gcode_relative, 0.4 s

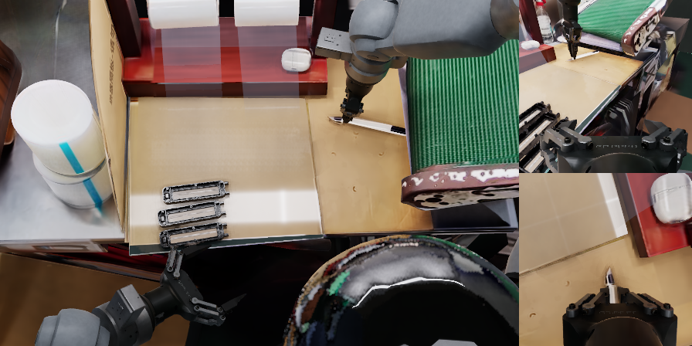R 503 -293 20, 3 5 -100, 79 -61 0, 14. L 294 27 63, 21 -86 -47, -97 -24 0, 102. Camera 4 87 1161, 36 -15 -92, -37 -93 0

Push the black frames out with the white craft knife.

T1 G91 G1 X29.0 Y-17.3 Z0.2 A0.2 B0.4 C21.2 S0.0
